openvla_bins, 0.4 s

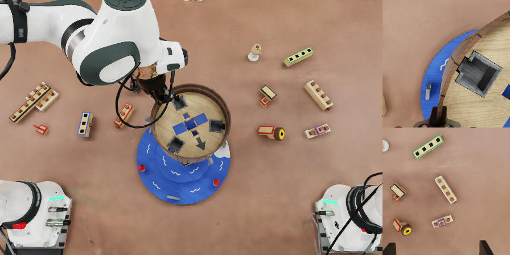R 535 -349 492, -3 46 89, 100 5 1, 88. L -99 -83 692, 4 38 92, 84 49 -24, 6. Camera 849, 0 -32 -95

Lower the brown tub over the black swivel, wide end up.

128 128 128 128 128 128 254 127 154 134 128 132 141 0
